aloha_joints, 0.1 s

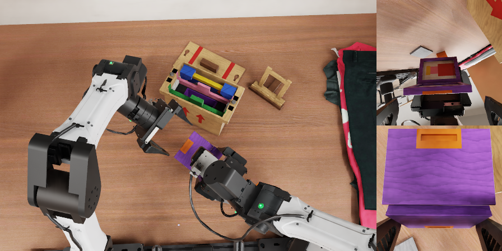R joints 54 69 28 -9 19 -7, 220 -32 102, 63 31 -71, 69 -65 33, 83. L joints -15 111 84 -77 49 -46, 276 49 154, -34 -69 -64, 68 -65 34, 90. Camera 24 31 896, 36 -1 -93, -4 -100 0
[-0.256, 1.934, 1.468, -1.344, 0.848, -0.798, 0.99, 0.946, 1.198, 0.495, -0.160, 0.339, -0.123, 0.91]

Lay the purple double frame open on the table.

[-0.285, 1.910, 1.399, -1.279, 0.866, -0.851, 1.00, 0.946, 1.198, 0.495, -0.160, 0.339, -0.123, 0.46]
